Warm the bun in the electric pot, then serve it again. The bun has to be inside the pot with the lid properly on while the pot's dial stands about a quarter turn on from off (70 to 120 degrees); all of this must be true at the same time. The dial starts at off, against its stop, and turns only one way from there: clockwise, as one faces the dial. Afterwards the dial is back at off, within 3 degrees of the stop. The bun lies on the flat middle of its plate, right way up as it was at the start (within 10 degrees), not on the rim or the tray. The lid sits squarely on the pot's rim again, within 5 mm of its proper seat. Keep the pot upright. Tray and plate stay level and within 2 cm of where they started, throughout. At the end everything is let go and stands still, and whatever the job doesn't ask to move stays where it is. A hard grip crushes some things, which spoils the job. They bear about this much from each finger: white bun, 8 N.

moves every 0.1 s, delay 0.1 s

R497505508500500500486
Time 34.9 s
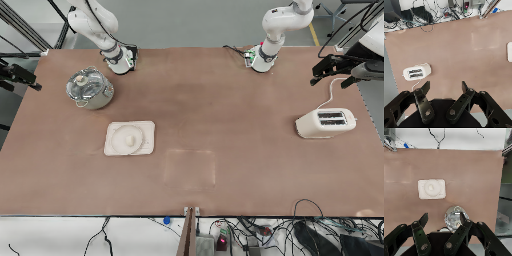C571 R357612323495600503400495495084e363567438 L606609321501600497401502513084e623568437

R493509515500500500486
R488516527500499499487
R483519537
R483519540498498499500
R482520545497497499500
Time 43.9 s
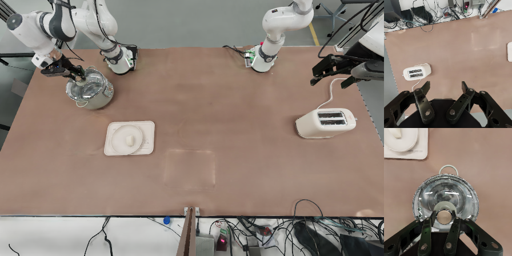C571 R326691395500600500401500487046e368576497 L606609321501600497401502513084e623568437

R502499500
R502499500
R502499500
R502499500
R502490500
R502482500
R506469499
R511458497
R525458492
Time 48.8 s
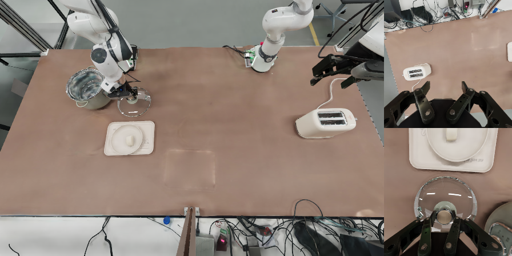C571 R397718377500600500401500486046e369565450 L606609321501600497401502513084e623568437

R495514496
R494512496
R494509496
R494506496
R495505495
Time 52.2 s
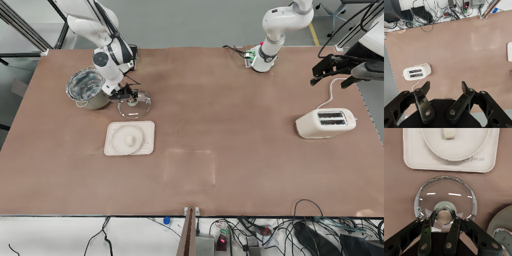C571 R396722376499600499401499487046e370566443 L606609321501600497401502513084e623568437

R500510501501500499520
R500509500501500499520
R500508500501500499520
R500508501501500499513
R500508502
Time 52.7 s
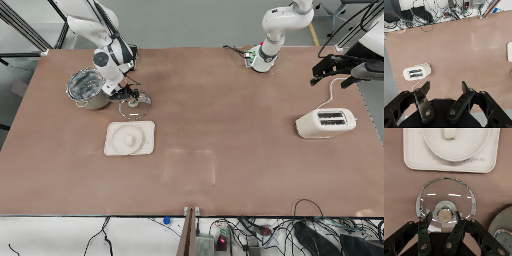C571 R396722375499600499401499487065e371566442 L606609321501600497401502513084e623568437

R500508503
R500507503
R500504501
hold
hold
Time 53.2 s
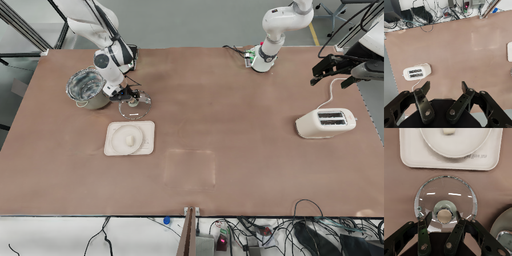C571 R396725376500600500401500488066e371567440 L606609321501600497401502513084e623568437

R501498498
R501488498
R501479499
R500465489
R500452480500499501500
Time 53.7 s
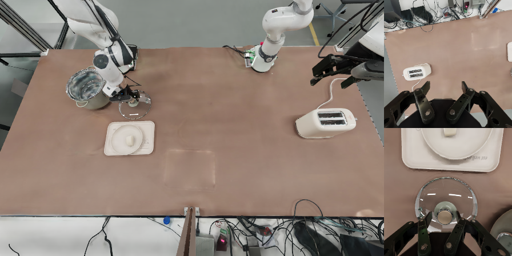C571 R396724375501600500401501487066e371566440 L606609321501600497401502513084e623568437

R500453469
R499459462
R498470459
R496482471
R496489469502498501500
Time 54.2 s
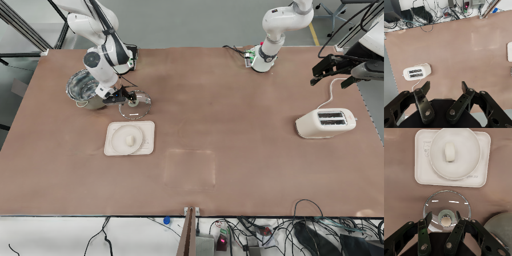C571 R397710362501600498401501487066e369566446 L606609321501600497401502513084e623568437

R497494465503498502500
R498495458503498502500
R498497465503498502500
R497499463503498502500
R497499461503498502500
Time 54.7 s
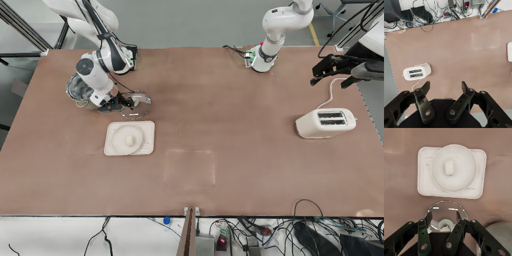C571 R398706349502600498401502486066e369567439 L606609321501600497401502513084e623568437

R497498456502498503500
R497498465502498503500
R498499463502498503500
R498500461502498503500
R498500455502498503500
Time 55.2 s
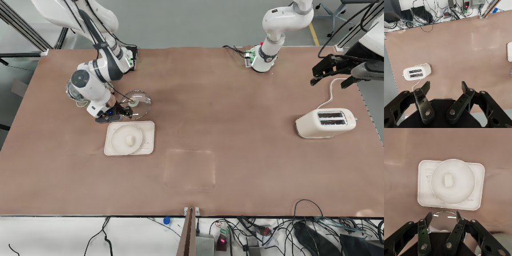C571 R398705335502600498401502485066e369570428 L606609321501600497401502513084e623568437

R497500464502498503500
R497504462503498503500
R497507460503498503500
R498508457502498503500
R498508464502498503500
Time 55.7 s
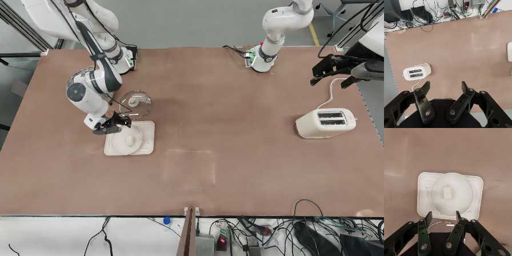C571 R398706320503600499401502484066e369574418 L606609321501600497401502513084e623568437

R498514472502498503500
R498517480502498503500
R498518485502498504500
R498517487501498504500
R498512489501498503500
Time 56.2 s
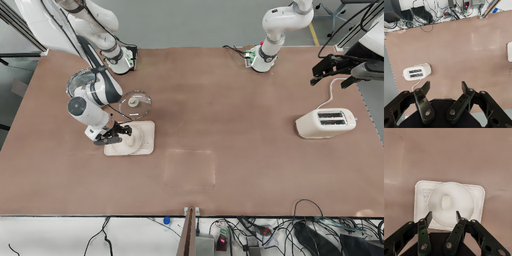C571 R398711311503600500401503483066e369580408 L606609321501600497401502513084e623568437

R498510492501499503500
R498509495500499503500
R498509497500499503500
R499509498500498503500
R499510498499498503500
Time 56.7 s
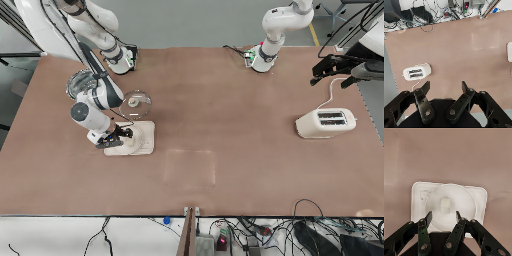C571 R398715309503600501401503483066e369583404 L606609321501600497401502513084e623568437

R499509498499498503500
R499506498499499503500
R499503498499499503500
R499501498499499503500
R499500498499499503500
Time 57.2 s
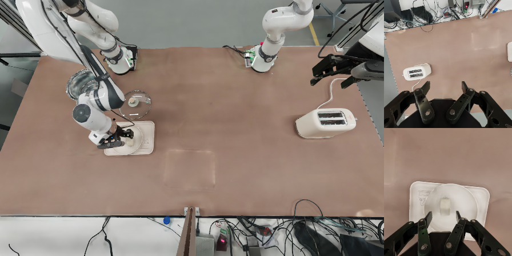C571 R398718309503600501402503483066e370584403 L606609321501600497401502513084e623568437

R499500499499499503500
R499500499500499503500
hold
hold
hold
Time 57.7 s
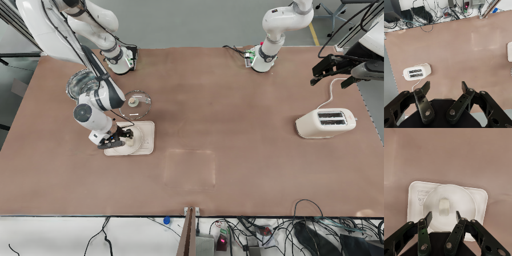C571 R397718308501600500402501480066e370584403 L606609321501600497401502513084e623568437

hold
hold
hold
hold
hold
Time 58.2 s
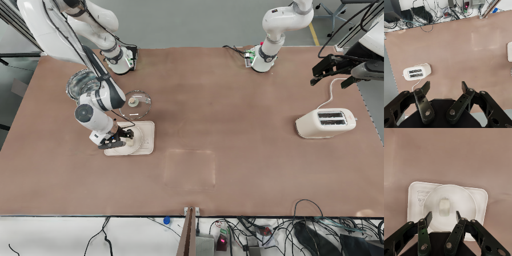C571 R397718308500600500402500481066e370584403 L606609321501600497401502513084e623568437

hold
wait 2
R501507500
R502514500
R502521500
R503525498499499500500
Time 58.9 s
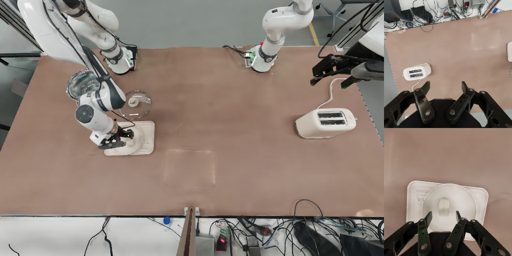C571 R397719309499600501402500481066e370585402 L606609321501600497401502513084e623568437

R503527496
R503527495
R502524495
R502521495
R501514495
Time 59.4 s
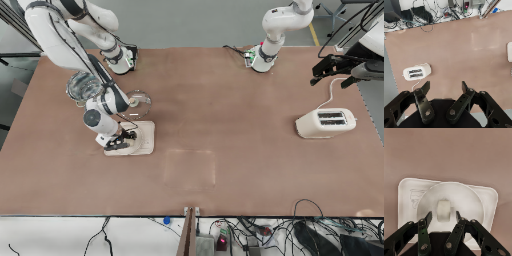C571 R398729310499600502402499481066e371589398 L606609321501600497401502513084e623568437

R501507495
R501502495
R501500495
R501499496
R501500498
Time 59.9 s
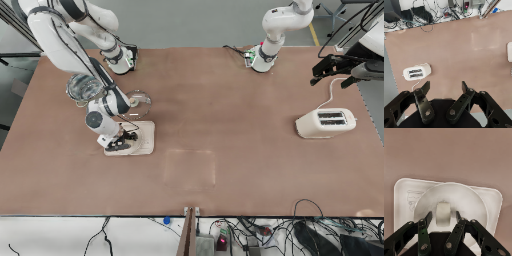C571 R398731309499600502402500481066e371591396 L606609321501600497401502513084e623568437

R501500499499500499468
R500501501499500499468
R500501502500500500470
R499501503500500500485
R499501503
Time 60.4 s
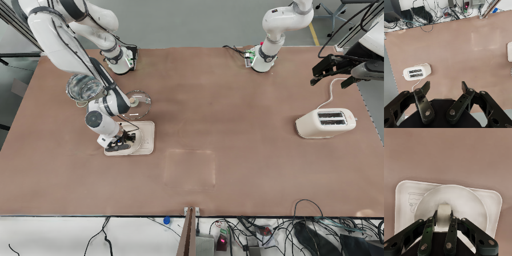C571 R398731308500600500402500480034e372591396 L606609321501600497401502513084e623568437

R499501502
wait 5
R500492501
R500485501
R500471501
R500459501
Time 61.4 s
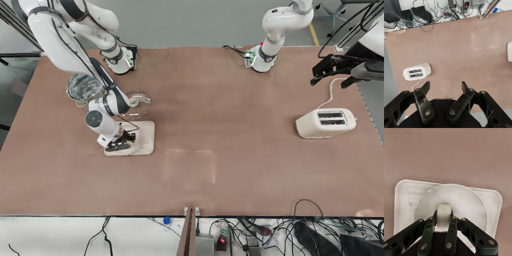C571 R398731308500600500402500481033e372590397 L606609321501600497401502513084e623568437

R500448503
R500442506
R501448508
R502457509503500498500
R503474510503500498500
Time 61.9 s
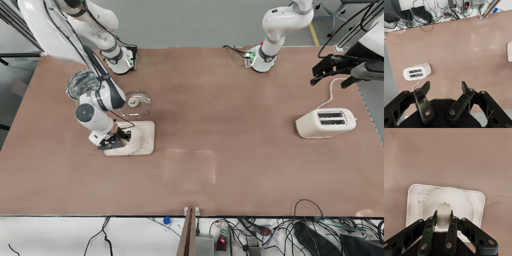C571 R397715306498600498402497480033e371584403 L606609321501600497401502513084e623568437

R504487509503500497500
R505495509503500497500
R505497508503500497500
R505496507503500497500
R505495506503500497500
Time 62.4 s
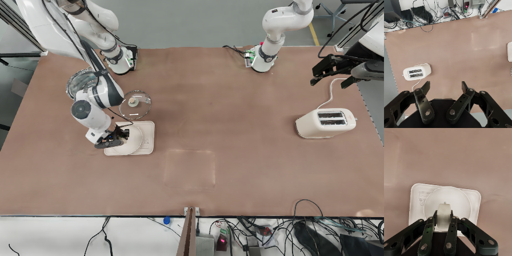C571 R397711307497600498402497480033e371582406 L606609321501600497401502513084e623568437

R505495505502500497500
R503495503502500497500
R500495501
R499497500
R499499499
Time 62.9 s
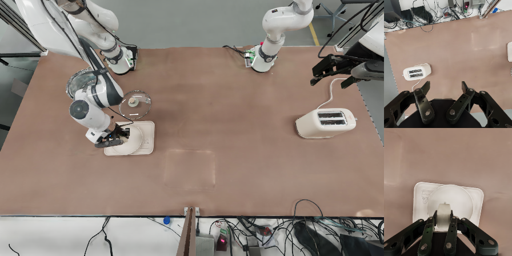C571 R398710309500600500402500481033e370581406 L606609321501600497401502513084e623568437

hold
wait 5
R498491501500501500500
R497481503500502500500
R485466515500505501500
R474454526499508501500
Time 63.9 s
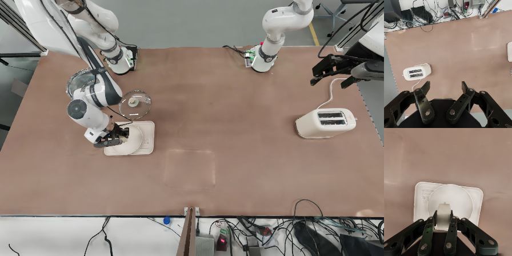C571 R398708309501600501402501482033e370580408 L606609321501600497401502513084e623568437

R466456535499509501500
R462463542499509501500
R462472545499509501500
R471483537499507501500
R472488536499506501500
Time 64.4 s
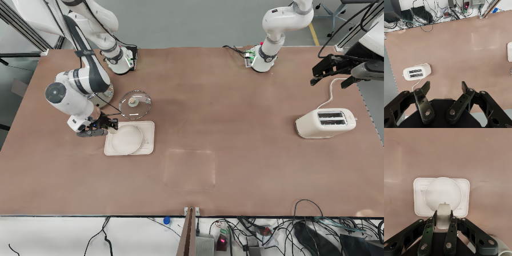C571 R387695318501600501400501491033e367572422 L606609321501600497401502513084e623568437

R471491536499506501500
R467491538499507500500
R472491531498506500500
R471491532498506500500
R470491534498506500500
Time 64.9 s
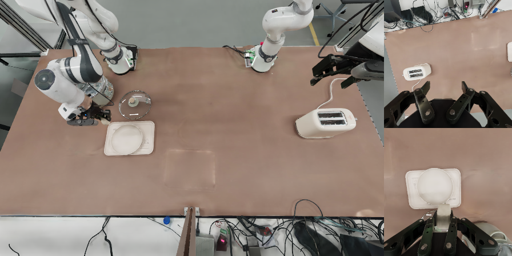C571 R377692330500600502400500498033e365568433 L606609321501600497401502513084e623568437

R467491537498506500500
R473492531497505500500
R472492532497505500500
R471493533497506500500
R468494536497507500500
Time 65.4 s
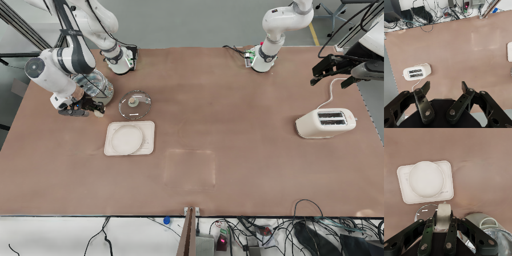C571 R367690341500600503400500504033e364565444 L606609321501600497401502513084e623568437

R473494530497505500500
R472494531497505500500
R471494532497506501500
R468495535497507501500
R473495530497505501500
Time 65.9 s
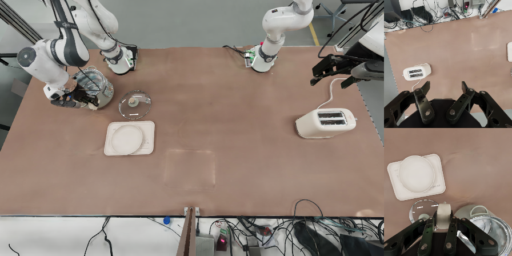C571 R357689352501600503401500512033e364565455 L606609321501600497401502513084e623568437

R471495531497505501500
R469495533497505501500
R465495537497506502500
R470495531498504502500
R469496533498504503500
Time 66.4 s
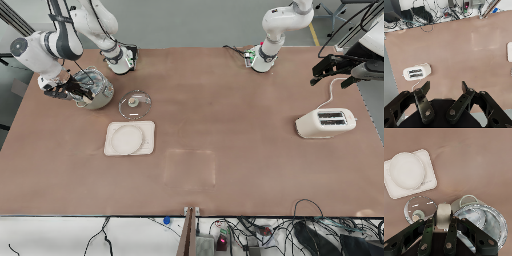C571 R348689363503600502402502520033e364565465 L606609321501600497401502513084e623568437

R467498535498504503500
R463500538498505504500
R468500532498504504500
R469505532498504504500
R469510532499504504500
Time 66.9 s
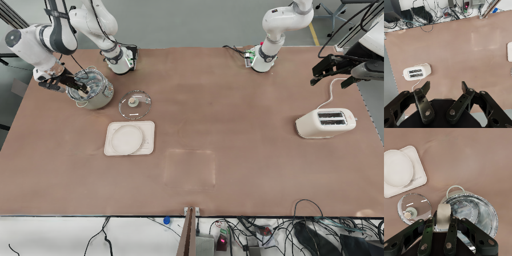C571 R338690374503600501404503527033e366567474 L606609321501600497401502513084e623568437

R466515534499505504500
R471513526498504504500
R474520521497504504500
R477528518497504504500
R477535519497504504500
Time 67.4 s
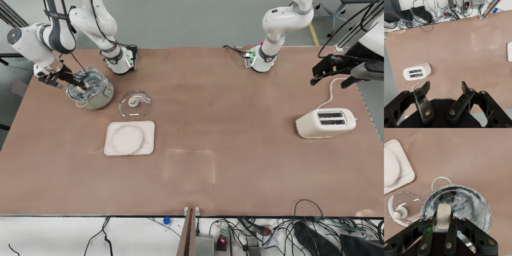C571 R330696384504600502406503533033e367567476 L606609321501600497401502513084e623568437

R480531515498503504500
R483534511500503504500
R485534505500503504500
R486535503500503504500
R488532503501503503500
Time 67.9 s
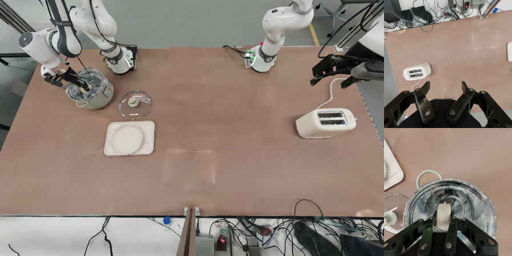C571 R326707388503600500408503538033e365566471 L606609321501600497401502513084e623568437

R489528502501503503500
R491523501500502503500
R492519499500502503500
R493515499499502503500
R494513498
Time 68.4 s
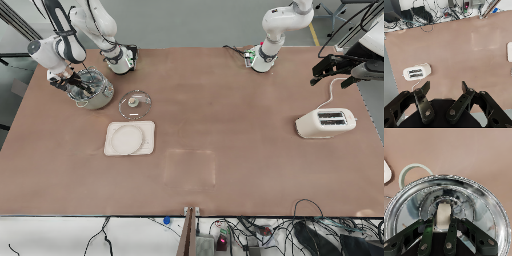C571 R324716389502600501408502540033e361565460 L606609321501600497401502513084e623568437

R495512498
R496512498
R497512498
R497510498
R498507498
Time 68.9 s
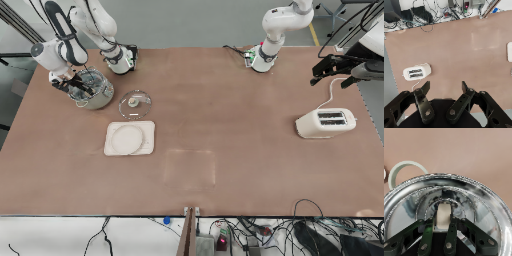C571 R324720390501600501409501541033e359565455 L606609321501600497401502513084e623568437

R498504498
R498502497
R498501496499501501537
R498501496499501501537
R499502497499500501535
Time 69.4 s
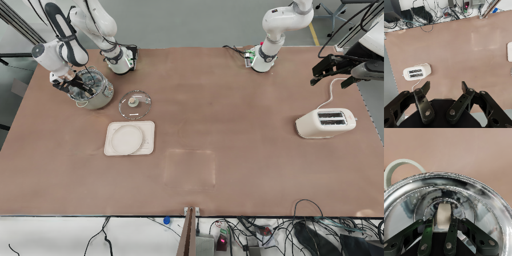C571 R323720390501600501409501541041e358565453 L606609321501600497401502513084e623568437

R500502497499500501522
R501502499500500501510
hold
hold
hold
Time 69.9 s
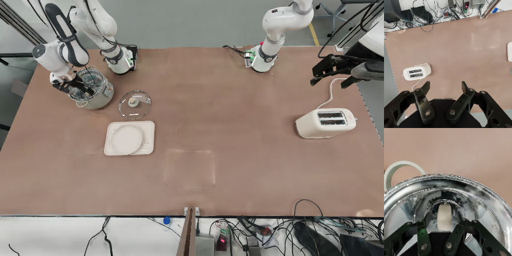C571 R323721389500600500409500541070e357565452 L606609321501600497401502513084e623568437

hold
hold
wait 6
R500490500
R500481500
R501465500500498500500
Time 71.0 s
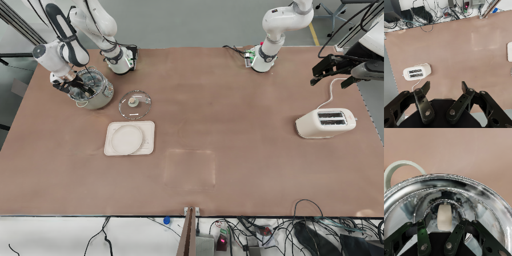C571 R323721389500600500409500541070e358565454 L606609321501600497401502513084e623568437

R502451500500497500500
R511436498499494500500
R521427497498492500500
R532435497498492500500
R541448496498491500500
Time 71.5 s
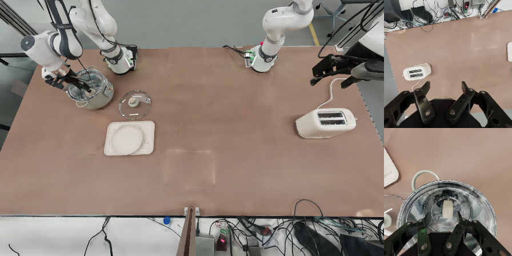C571 R326706388500600502407500536070e364566470 L606609321501600497401502513084e623568437

R547461495498492500500
R552476494499493499500
R556486494500493498500
R558491494500494497500
R559495494500494496500
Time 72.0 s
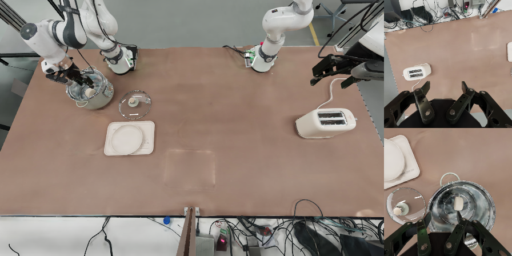C571 R340694385497600500404497527070e368571487 L606609321501600497401502513084e623568437

R559497495500494496500
R559499495500493496500
R558501495500493496500
R558504494500494497500
R557506493500494497500
